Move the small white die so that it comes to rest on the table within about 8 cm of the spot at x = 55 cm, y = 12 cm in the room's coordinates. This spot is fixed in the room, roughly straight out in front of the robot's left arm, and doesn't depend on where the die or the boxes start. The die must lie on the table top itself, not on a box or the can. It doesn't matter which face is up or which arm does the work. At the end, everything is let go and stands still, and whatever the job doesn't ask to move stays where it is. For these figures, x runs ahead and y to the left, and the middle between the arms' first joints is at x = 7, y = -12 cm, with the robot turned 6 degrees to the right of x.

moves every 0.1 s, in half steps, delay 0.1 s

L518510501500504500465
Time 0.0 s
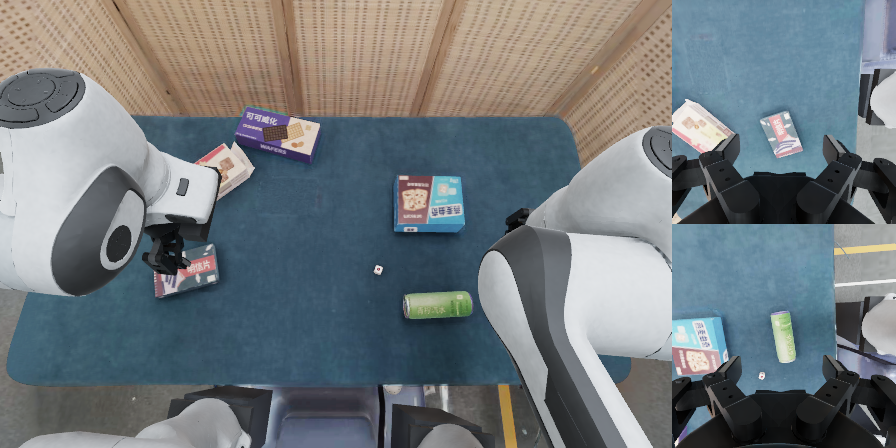C569 R566641283502600496489496401085e553554168 L442638300498600500490500401085e429554182

L538520501500508500465
L563534502500510500466
L586550503498510499480
L587558502497508498495
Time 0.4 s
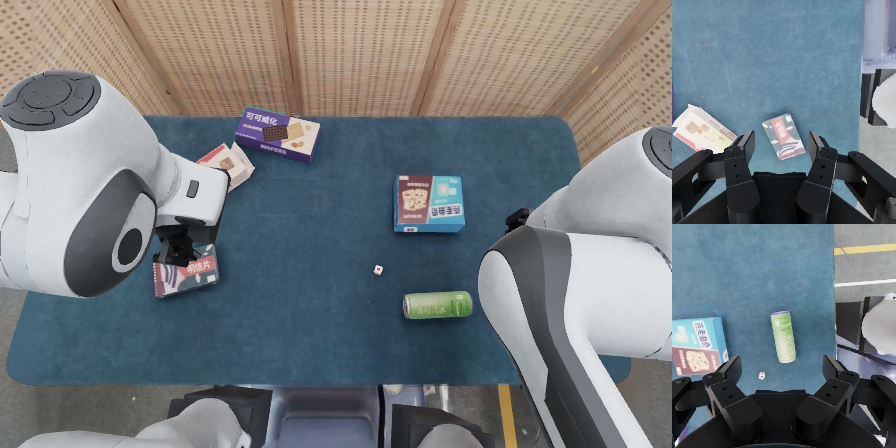C569 R566641283502600496489496401085e553554168 L446639300497600501486501401053e429553183

L590564501497506498500
L589564503497506498500
L593564503498504496500
L576554500
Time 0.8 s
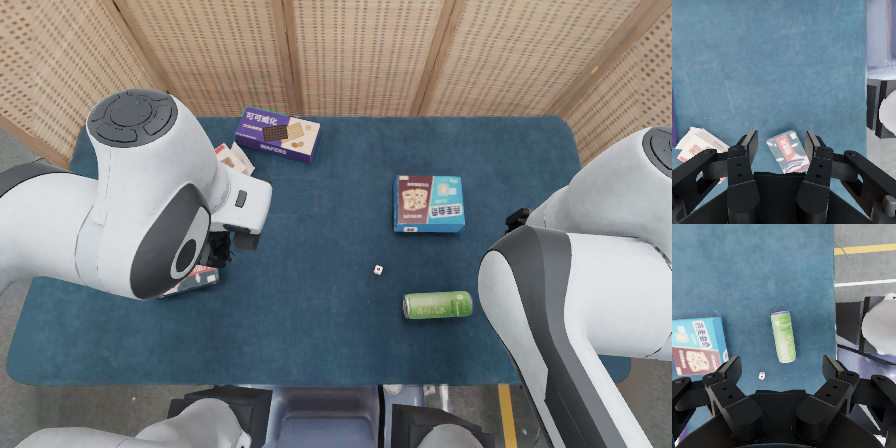C569 R566641283502600496489496401085e553554168 L458645301498600501481501402050e429551188

L576554500497502498500
L579556499497504498500
L588558500
L576550500497502498500
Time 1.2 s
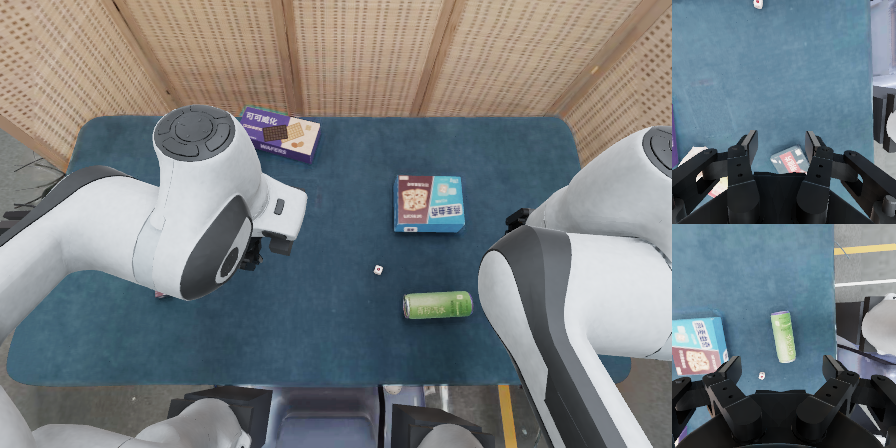C569 R566641283502600496489496401085e553554168 L468651301498600501478501402050e431549194

L578552501497504498500
L583552504
L594552506498504496500
L580544505
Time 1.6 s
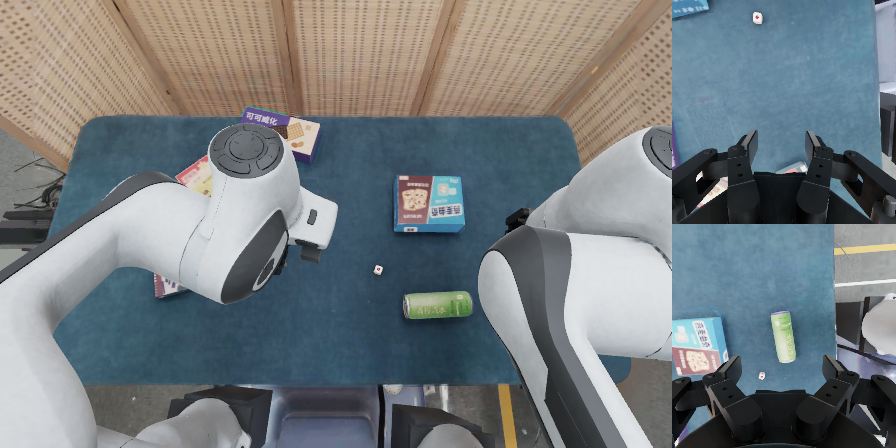C569 R566641283502600496489496401085e553554168 L478658301498600501475501403050e433547201

L585548505495504497500
L587550506495504497500
L595554507495504497500
L583548504
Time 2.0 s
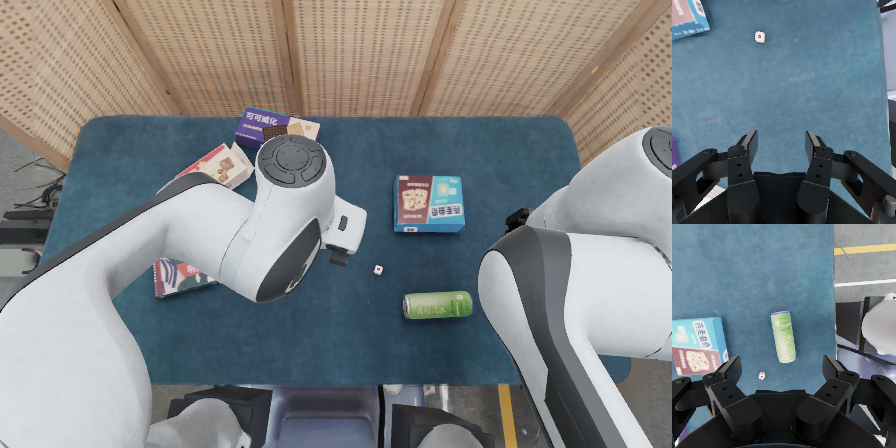C569 R566641283502600496489496401085e553554168 L489663301498600501472501404050e437546209

L583552504497502498500
L585554505497504498500
L588558507
L574550508
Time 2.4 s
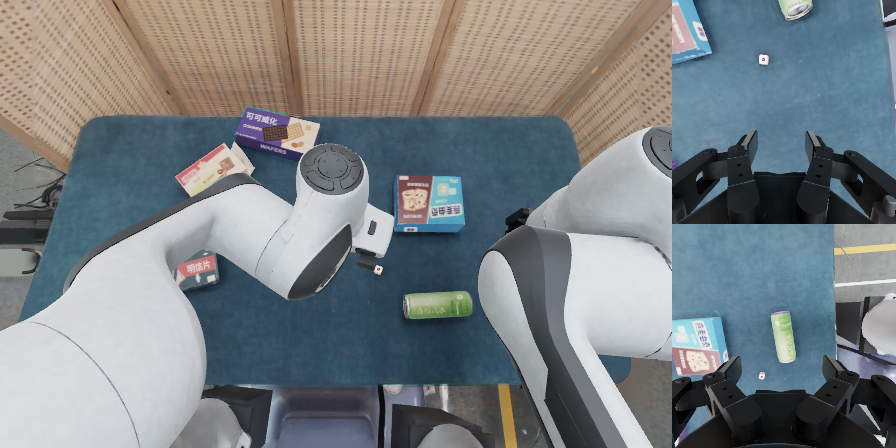C569 R566641283502600496489496401085e553554168 L500669301500600500470500405050e441546219

L574556508497504501500
L576562509499506502500
L583568509499506502500
L573560505
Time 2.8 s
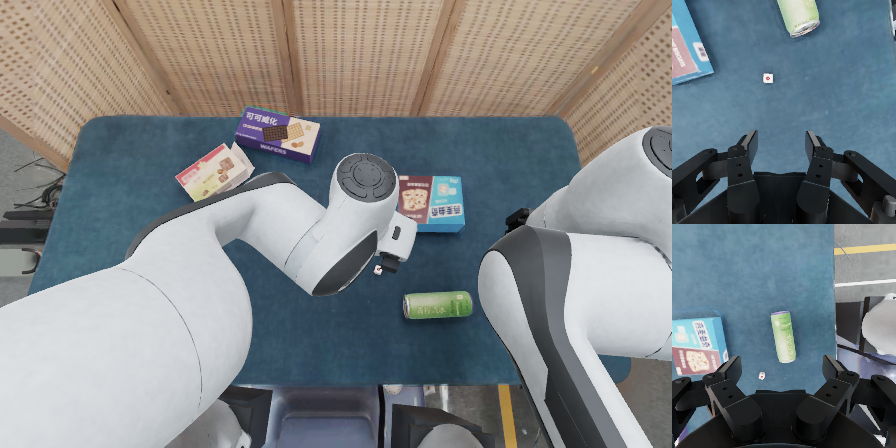C569 R566641283502600496489496401085e553554168 L510675302500600500467500406050e445547228

L571566504497506501500
L563566507498506499500
L556564507498506499500
L545552505
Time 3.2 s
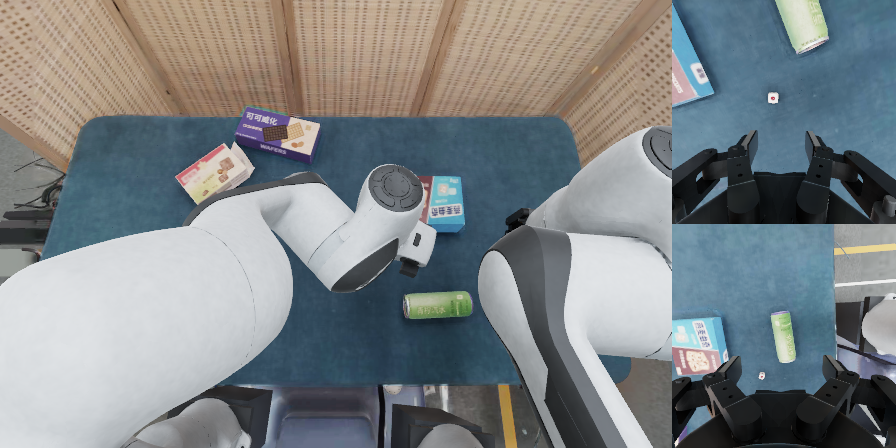C569 R566641283502600496489496401085e553554168 L518683302500600500464500407050e450550238

L537548503
L530542504
L526540503
L521538503
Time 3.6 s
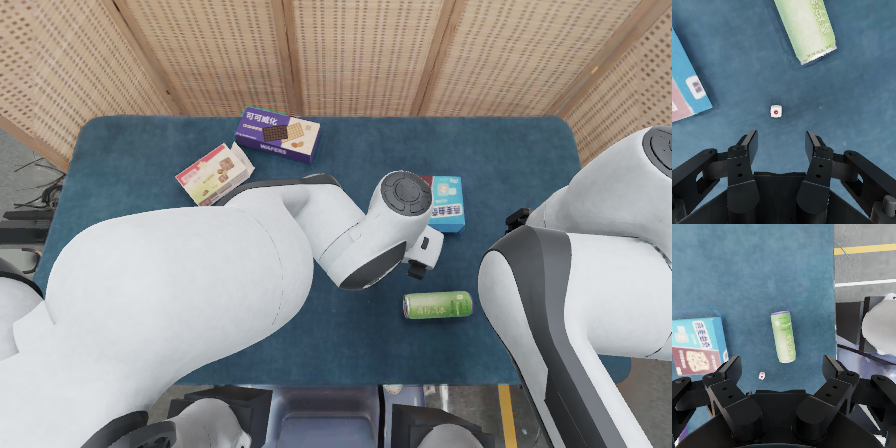C569 R566641283502600496489496401085e553554168 L523689302500600499462499407050e453553245

L519536504
L515528506
L513528505
L510528506
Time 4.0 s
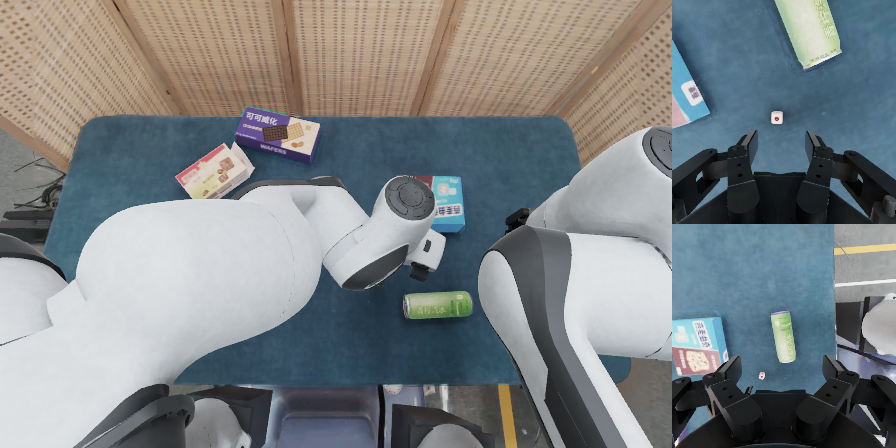C569 R566641283502600496489496401085e553554168 L524692302500600499462499407050e454555248

L510530503
L510528503
L510524503
L510518503
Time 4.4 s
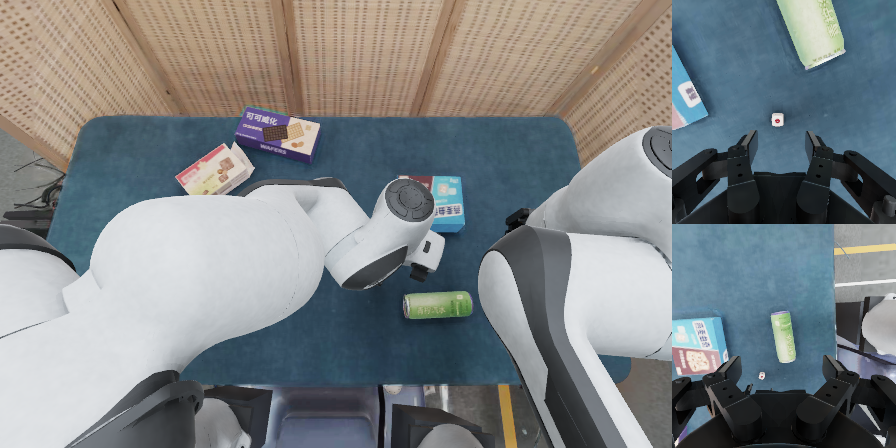C569 R566641283502600496489496401085e553554168 L525694302500600499462499407050e455555249

L509514505
L507514504
L507514504
L508514502
L508514502
L508514502
L508514502
L507514504
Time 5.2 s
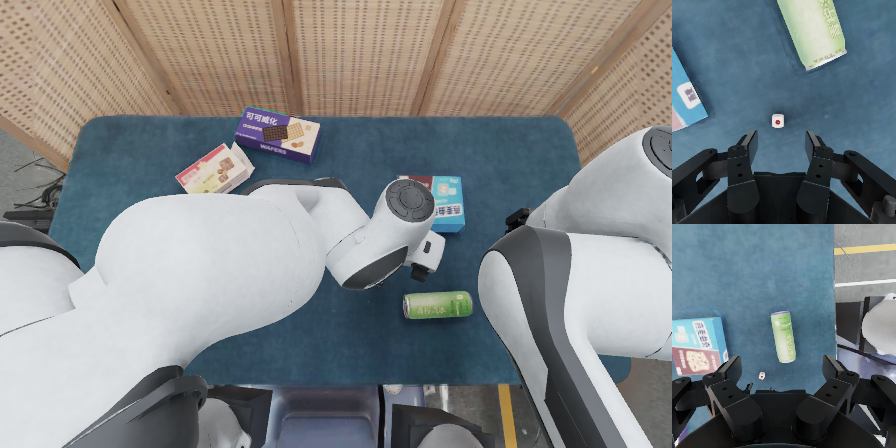C569 R566641283502600496489496401085e553554168 L525695303500600499462499407050e456556250

L506512501
L504510500
L503506502
L501502503
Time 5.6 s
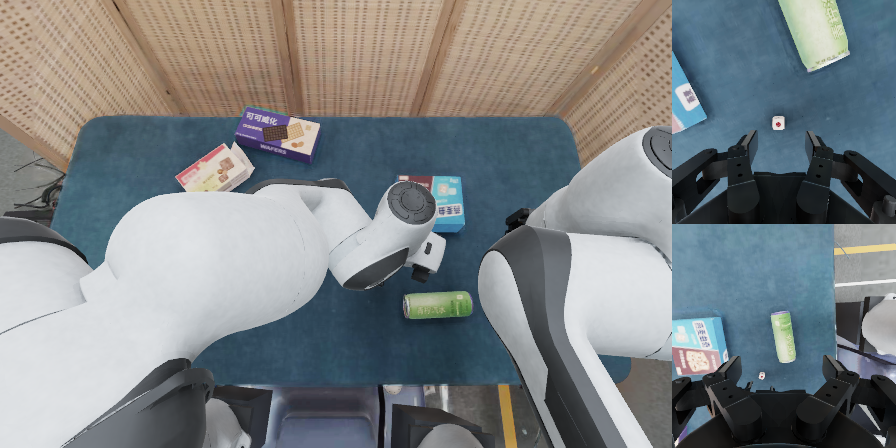C569 R566641283502600496489496401085e553554168 L526696303500600499462499407050e456556251

L501502503
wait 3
L501516503
L500530504500502500500
L500548504
L501558505500504500500
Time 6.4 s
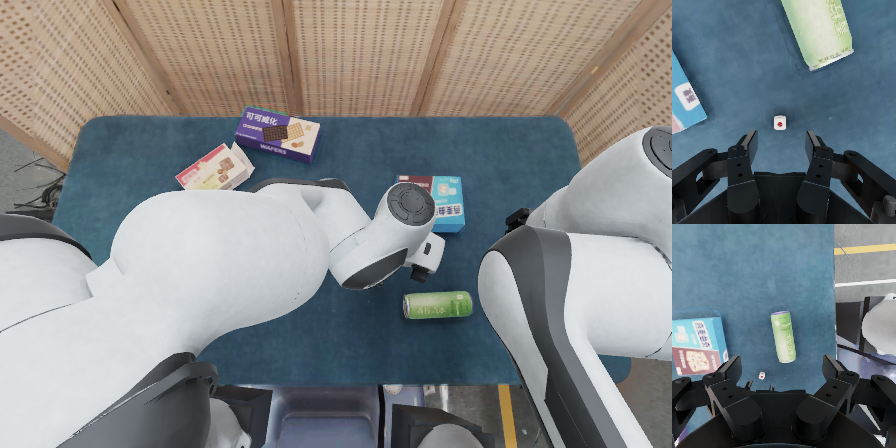C569 R566641283502600496489496401085e553554168 L525698303500600500462500407050e457557252

L501552505
L504548505
L505538503
L504530505
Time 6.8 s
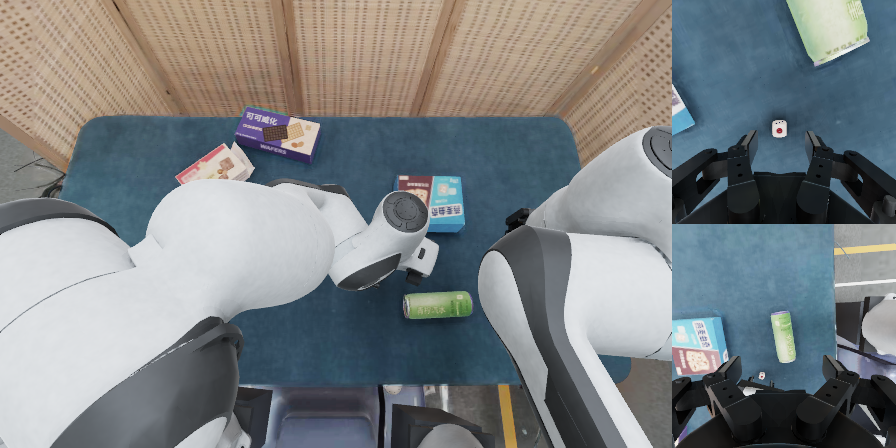C569 R566641283502600496489496401085e553554168 L525706303500600500461499408050e459561257

L504520505
L502516504
L502516504
L503516502
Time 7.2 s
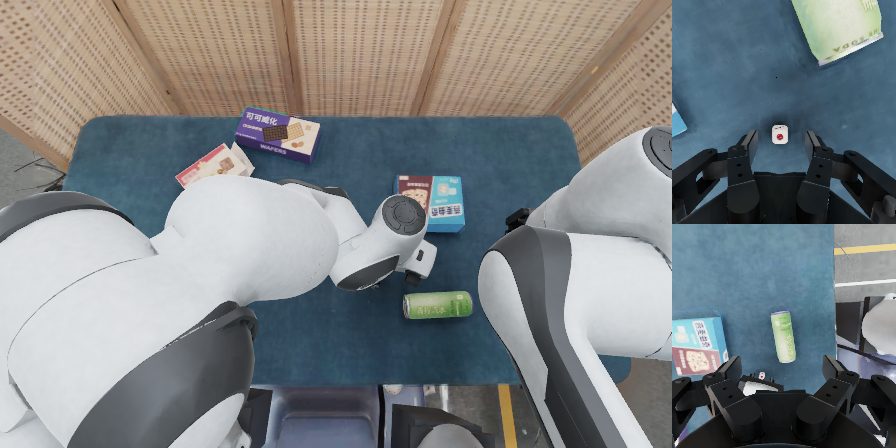C569 R566641283502600496489496401085e553554168 L525709304500600499460499408050e461563259

L503514502
L503512502
L503512502
L502508504500502500460
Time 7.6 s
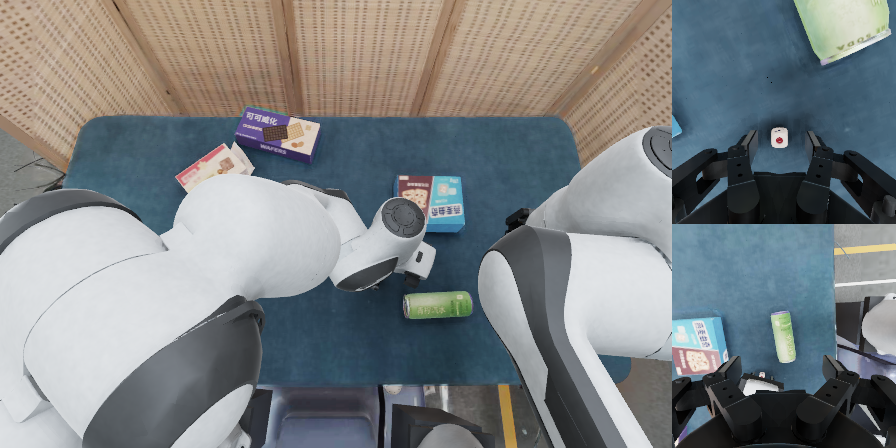C569 R566641283502600496489496401085e553554168 L525711304499600499460499408050e462564260

L502504504500502500460
L502502504500500500460
L502500504500500500466
L501500503500500500480
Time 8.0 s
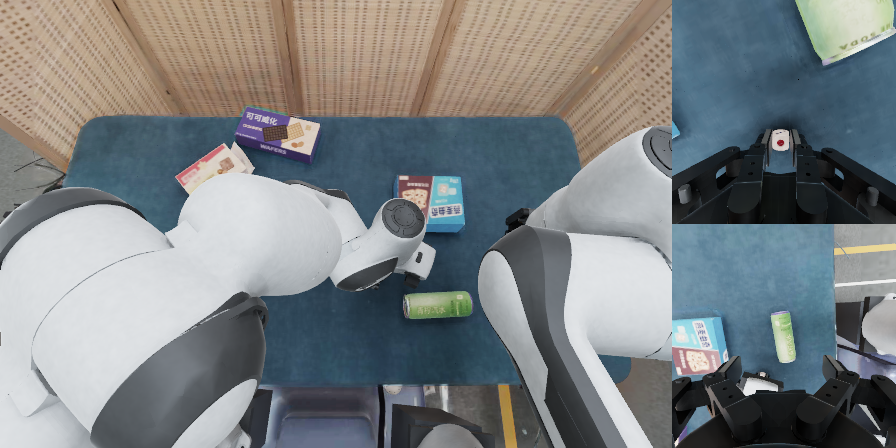C569 R566641283502600496489496401085e553554168 L525712304499600499460499408018e462565261

L501500503500500500484
L501500503500500500484
L502500501500500500484
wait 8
L497484501
L496466502
L480444507500496500490
L461422507500492500490
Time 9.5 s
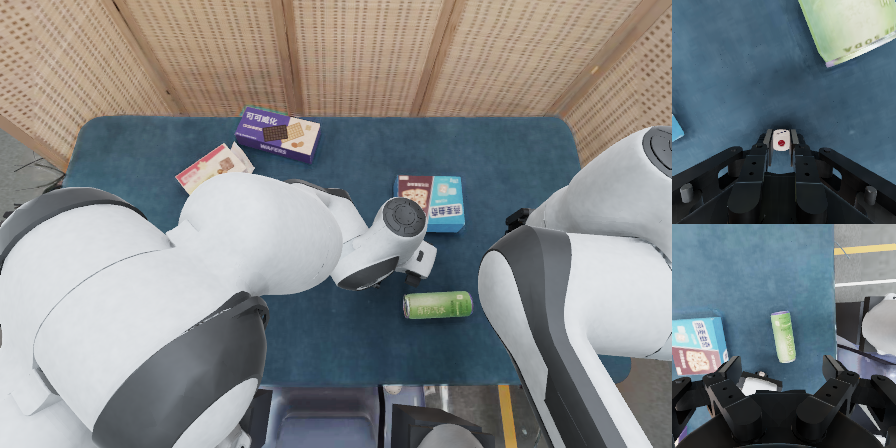C569 R566641283502600496489496401085e553554168 L526712305500600500460500408017e462564261

L433416512497488501490
L407418513497488501490
L394430508496490502490
L382446504496492502490
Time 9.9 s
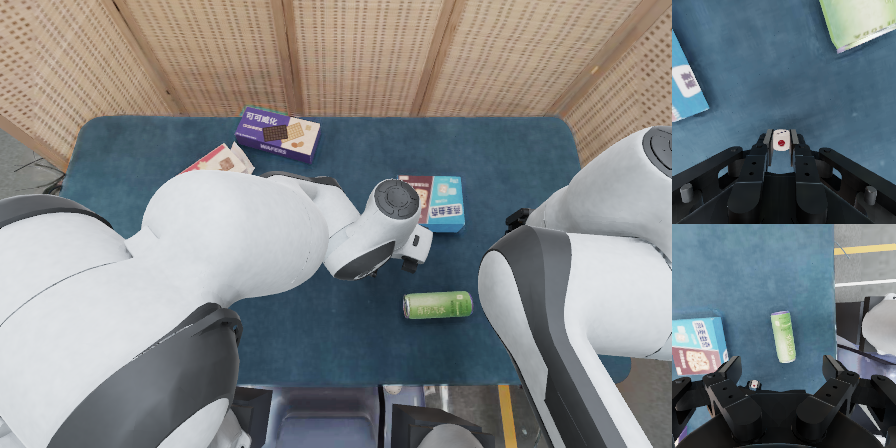C569 R566641283502600496489496401085e553554168 L521704310501600501466501406017e458561257

L383460499496492502490
L384468497497492501490
L383474499497492501490
L383476502497492501490
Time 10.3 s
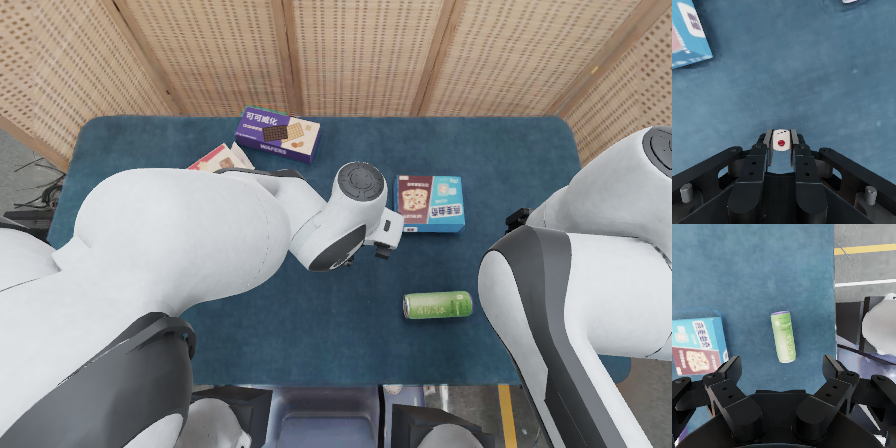C569 R566641283502600496489496401085e553554168 L507700314500600500471500404017e451557254

L383478506498492499490
L385480507498490499490
L388480507499490497490
L390480506499490497490
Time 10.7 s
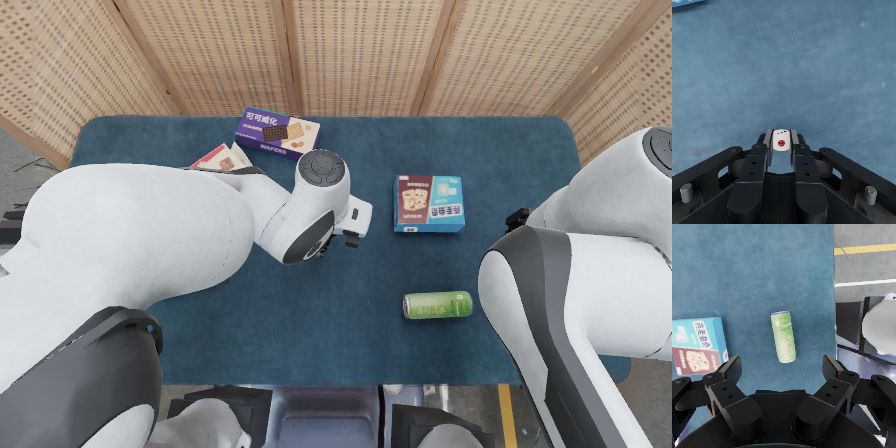C569 R566641283502600496489496401085e553554168 L492699319499600499476499403017e447555252

L392482507501492498490
L392482507501492498490
L393482505502492497490
L395482506502492497490
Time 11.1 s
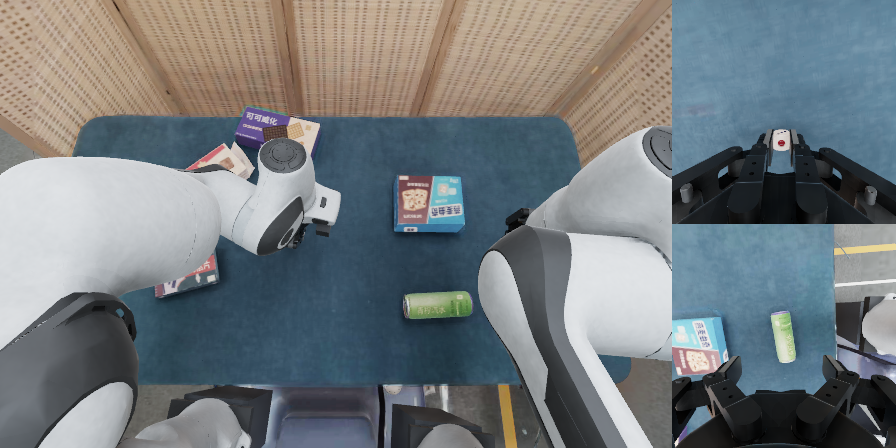C569 R566641283502600496489496401085e553554168 L477699324498600499481498402017e443554252

L395482506502490497490
L398484505502490497490
L399488506502490497490
L400492505500492496490
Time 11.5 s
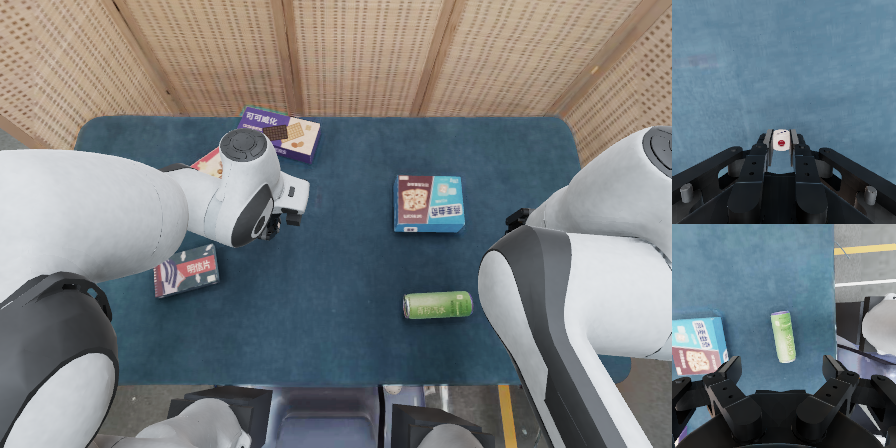C569 R566641283502600496489496401085e553554168 L462699328498600499486499401017e439554252

L402496506500492496490
L405508508500490496490
L413518510500490496490
L433524508500490496490
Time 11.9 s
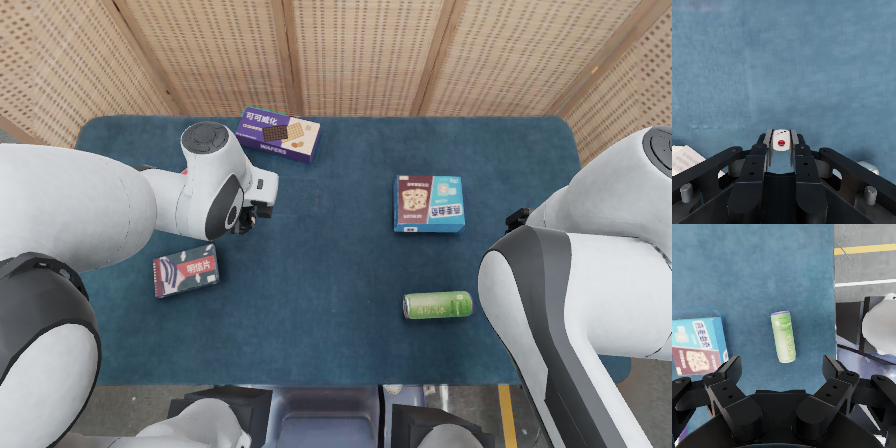C569 R566641283502600496489496401085e553554168 L448699331498600499492499400017e436554253

L450536506500492496490
L466540506500492496490
L475540507500494496490
L482534508500494496490
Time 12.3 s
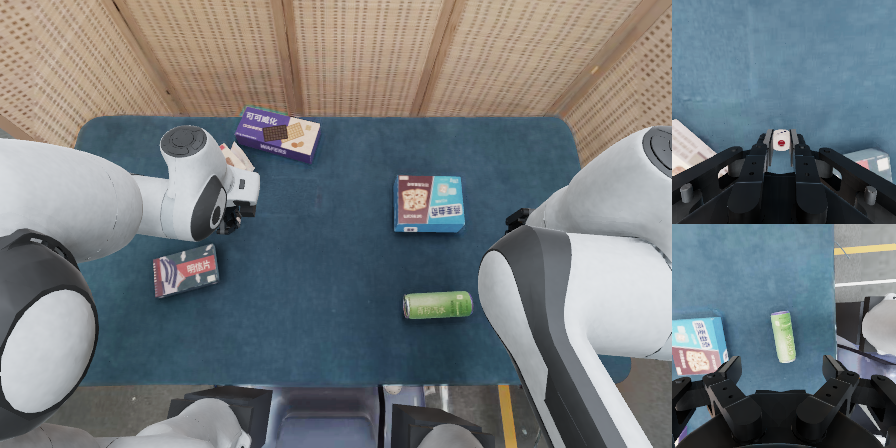C569 R566641283502600496489496401085e553554168 L439703333498600499497499400016e433555256

L487530506
L491526504
L492522502
L493522500
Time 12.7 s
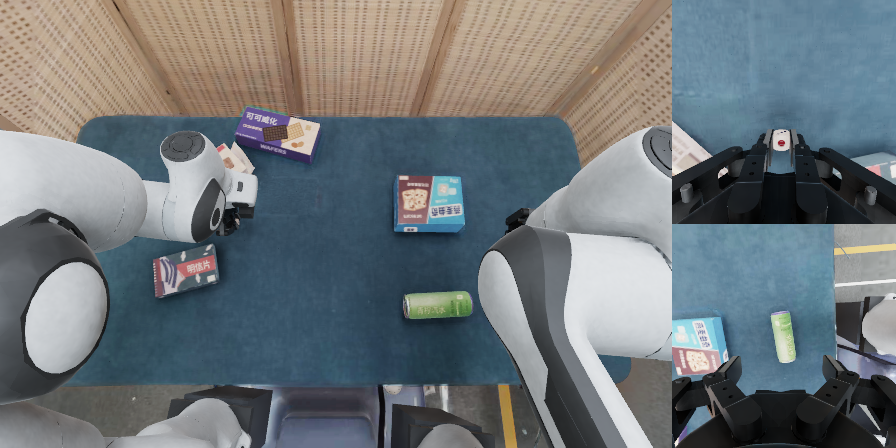C569 R566641283502600496489496401085e553554168 L438708333499600499498499400016e433558261

L493518500
L495516501
L496516500
L496512500
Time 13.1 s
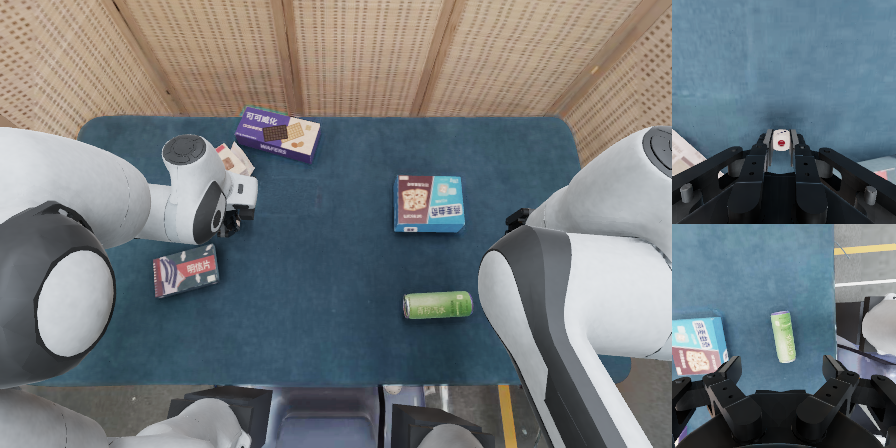C569 R566641283502600496489496401085e553554168 L437710333499600499499499400016e433559263

L496508500
L496504500
L496502500
hold
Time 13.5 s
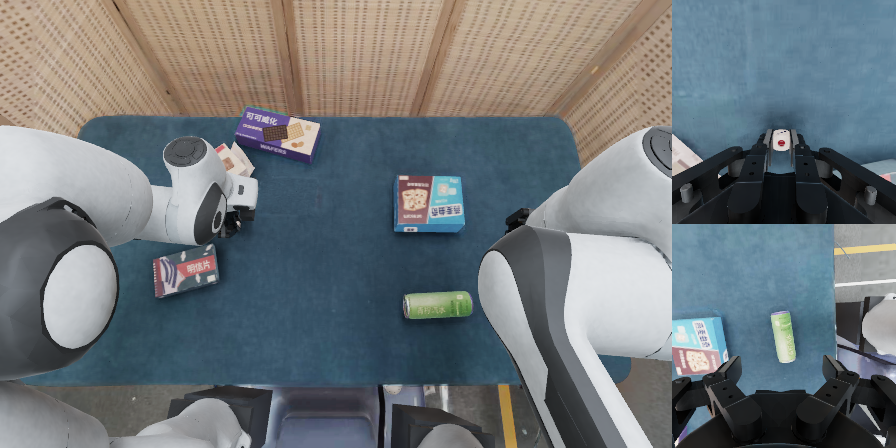C569 R566641283502600496489496401085e553554168 L437711333499600499499499400016e433560264

hold
hold
hold
hold
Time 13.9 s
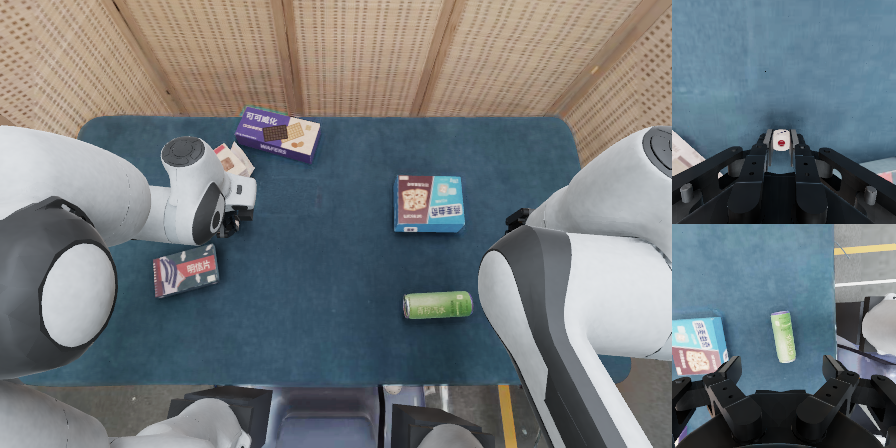C569 R566641283502600496489496401085e553554168 L436711334499600500499500400016e432560264

hold
L504500498
hold
hold
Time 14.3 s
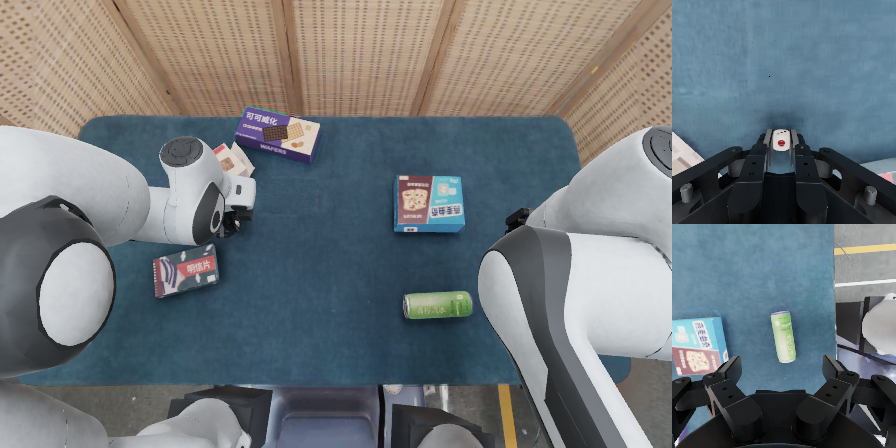C569 R566641283502600496489496401085e553554168 L437712334500600500499500400016e432560264

L501498498500500500529
L501498498500500500529
L498498499500500500529
L498498499500500500520
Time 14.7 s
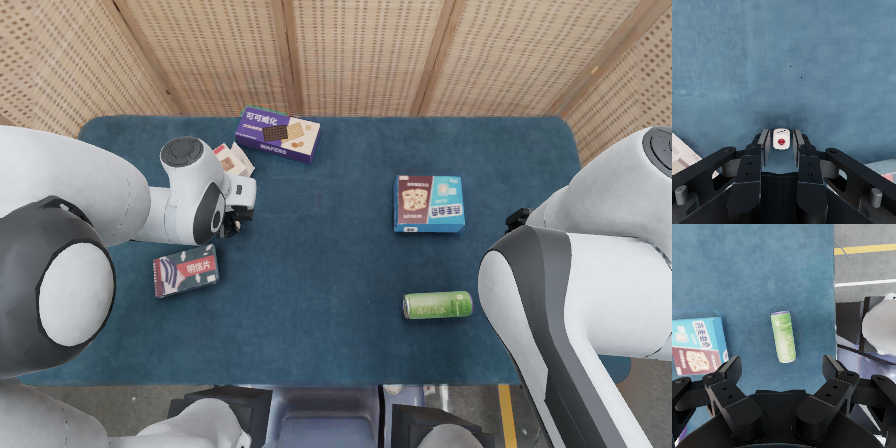C569 R566641283502600496489496401085e553554168 L437712334500600500499500400031e432560264

L498498499500500500508
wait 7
L501484498
L501470498
L501440498
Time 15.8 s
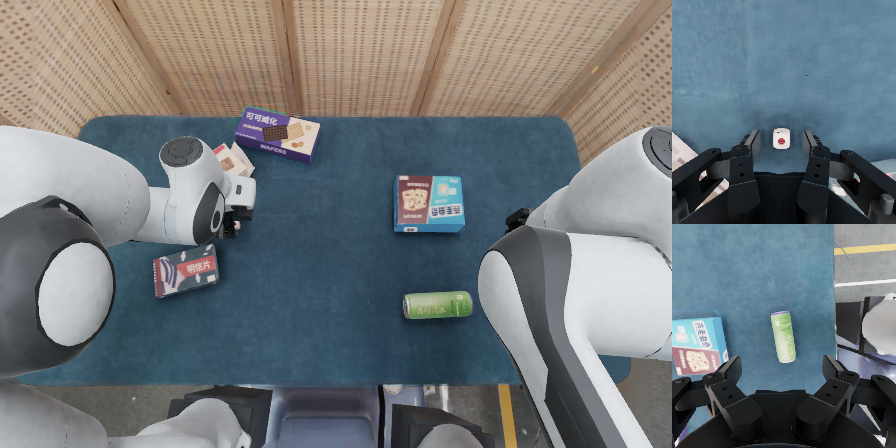C569 R566641283502600496489496401085e553554168 L437711334500600500499500400045e432560263

L499410497
L497388494497500501540
L494374490497500501540
L495382485496500502539
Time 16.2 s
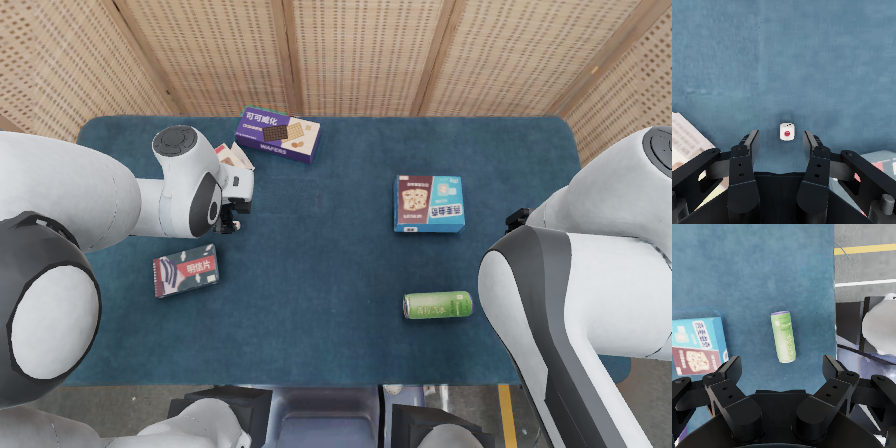C569 R566641283502600496489496401085e553554168 L437703335501600500499500400052e432556258

L497394482498500503527
L498430480496500502516
L499460478
L500484477
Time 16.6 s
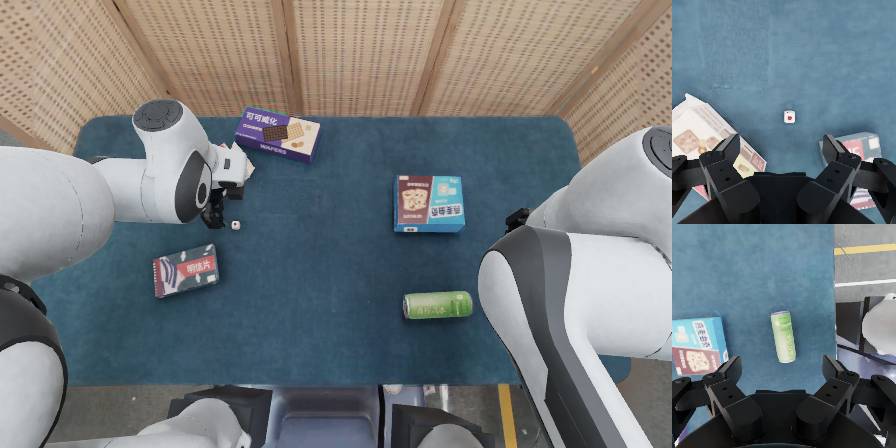C569 R566641283502600496489496401085e553554168 L437689336500600501499501400085e433551248

L499494478
L499496478
L499494481
L499494481
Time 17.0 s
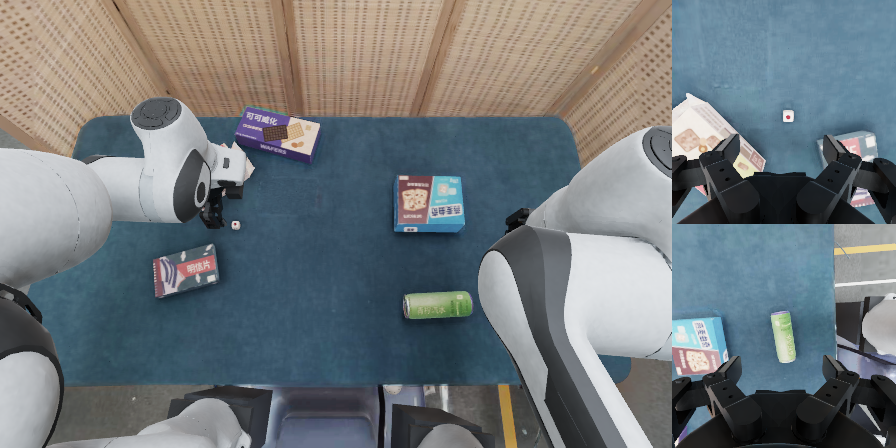C569 R566641283502600496489496401085e553554168 L437688336500600501499501400085e433551246

L499494481
L500494484
L499492486
L499492486
